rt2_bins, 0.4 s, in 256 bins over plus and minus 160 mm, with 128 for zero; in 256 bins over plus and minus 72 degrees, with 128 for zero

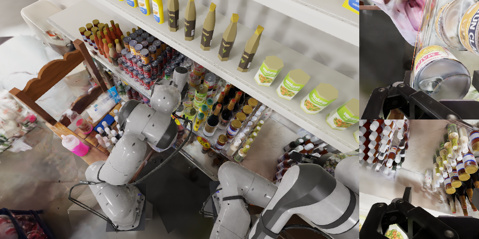R 39 -431 664, 42 -22 -88, 38 93 -5, 89. L 555 -10 184, -7 6 -100, 84 -53 -9, 89. Camera -127 13 1275, 48 -3 -88, -4 -100 1

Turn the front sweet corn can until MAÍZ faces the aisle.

0 128 128 128 128 128 128 0 126 125 127 124 130 80 0
